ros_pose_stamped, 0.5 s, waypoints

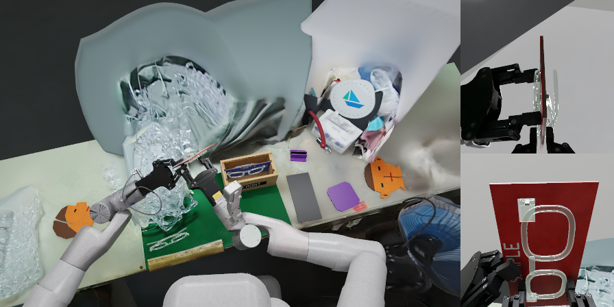R 459 76 295, 81 54 23, 58 -80 -16, 46. L 439 104 335, 32 -88 36, 77 46 45, 11. Camera 73 -12 1133, 44 -2 -90, -6 -100 -1
right_pose: {position: {x: 0.4592, y: 0.0756, z: 0.2951}, orientation: {x: -0.606, y: -0.128, z: -0.730, w: 0.289}}
right_gripper: {position: 0.0457}
left_pose: {position: {x: 0.4395, y: 0.1041, z: 0.3347}, orientation: {x: 0.429, y: 0.370, z: -0.290, w: 0.771}}
left_gripper: {position: 0.0108}

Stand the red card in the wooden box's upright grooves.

right_pose: {position: {x: 0.4592, y: 0.0757, z: 0.2952}, orientation: {x: -0.607, y: -0.127, z: -0.730, w: 0.288}}
right_gripper: {position: 0.0586}
left_pose: {position: {x: 0.4399, y: 0.1042, z: 0.3346}, orientation: {x: 0.428, y: 0.371, z: -0.289, w: 0.772}}
left_gripper: {position: 0.0000}
